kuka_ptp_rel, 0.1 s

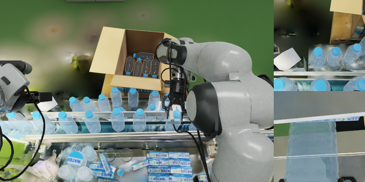R joints -2 31 3 -105 8 76 7, 372 -203 241, -85 13 -52, -15 -99 0, 58. L joints 3 -65 6 -158 3 123 6, 349 296 507, 50 0 -87, -1 -100 0, 89. Camera 49 -30 1068, 49 -1 -87, -1 -100 0

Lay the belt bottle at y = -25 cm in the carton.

R: PTP_REL {A1 0.02, A2 -1.06, A3 -0.07, A4 0.82, A5 0.12, A6 -1.85, A7 0.20}
R: GRIP(18.8)
